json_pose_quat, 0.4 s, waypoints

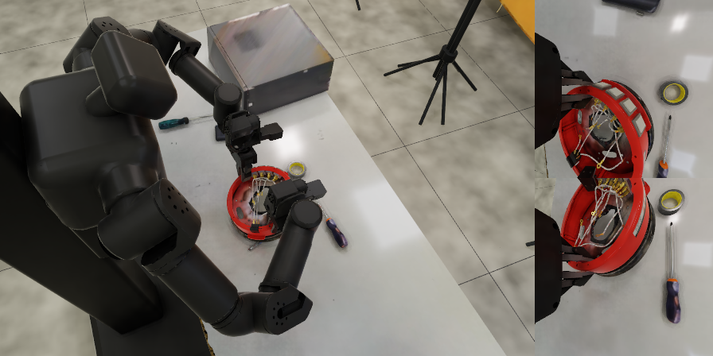R 299 -117 105, -14 7 -99, 7 -99 -8, 19. L 282 86 99, -9 -15 -98, 10 -98 14, 17. Camera 81 -566 1189, 21 48 -85, 92 -39 0
{"right": {"position": [0.299, -0.117, 0.105], "rotation": [0.040, -0.996, -0.035, 0.067], "gripper": 0.019}, "left": {"position": [0.282, 0.086, 0.099], "rotation": [0.072, 0.995, 0.048, -0.049], "gripper": 0.017}}

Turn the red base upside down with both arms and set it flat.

{"right": {"position": [0.312, -0.119, 0.080], "rotation": [0.033, -0.983, -0.033, 0.175], "gripper": 0.000}, "left": {"position": [0.290, 0.084, 0.077], "rotation": [0.072, 0.983, 0.062, -0.160], "gripper": 0.000}}
